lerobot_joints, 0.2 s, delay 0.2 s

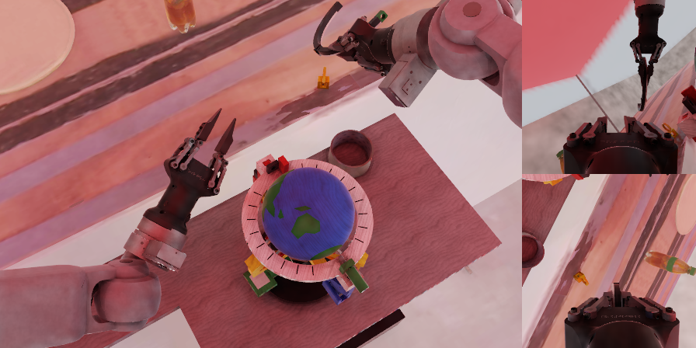R joints 34 65 -77 74 -6 16 -34, 693 18 187, 46 51 -72, 18 74 64, 12. L joints 25 -26 62 -110 -15 -9 -60, 546 168 163, 92 -31 24, -11 -79 -60, 27. Camera 99 29 882, 45 8 -89, 18 -98 0
{"right_j1.pos": 34.2, "right_j2.pos": 64.7, "right_j3.pos": -77.2, "right_j4.pos": 74.3, "right_j5.pos": -6.4, "right_j6.pos": 15.7, "right_j7.pos": -34.0, "right_grip.pos": 12, "left_j1.pos": 24.9, "left_j2.pos": -25.9, "left_j3.pos": 62.4, "left_j4.pos": -109.8, "left_j5.pos": -15.1, "left_j6.pos": -8.9, "left_j7.pos": -59.9, "left_grip.pos": 26}

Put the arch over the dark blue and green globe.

{"right_j1.pos": 30.6, "right_j2.pos": 61.4, "right_j3.pos": -69.1, "right_j4.pos": 76.7, "right_j5.pos": 11.7, "right_j6.pos": 7.7, "right_j7.pos": -39.8, "right_grip.pos": 0, "left_j1.pos": 24.9, "left_j2.pos": -25.9, "left_j3.pos": 62.4, "left_j4.pos": -109.8, "left_j5.pos": -15.1, "left_j6.pos": -8.9, "left_j7.pos": -59.9, "left_grip.pos": 27}
